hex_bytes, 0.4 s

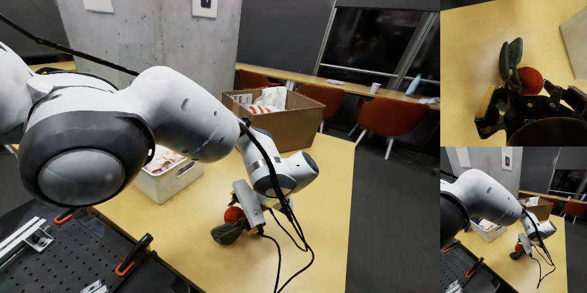R 93 586 472, -46 87 17, -41 -37 83, 89. Camera 624, 4 53 85, 100 -7 0

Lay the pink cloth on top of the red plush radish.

8198194D88827BD7D6001
